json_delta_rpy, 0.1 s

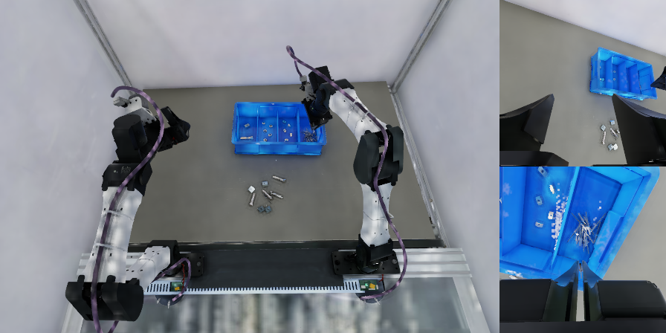R 467 -183 110, 37 10 -92, 29 -96 2, 4. L 332 267 300, 92 -14 -37, 2 -92 39, 84. Camera -149 21 952, 47 3 -88, -1 -100 -4

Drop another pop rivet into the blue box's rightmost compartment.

{"right": {"position": {"x": 2.2, "y": 1.0, "z": -9.5}, "rotation": {"roll": 0.2, "pitch": -0.2, "yaw": -0.1}, "grip": 0.00}}
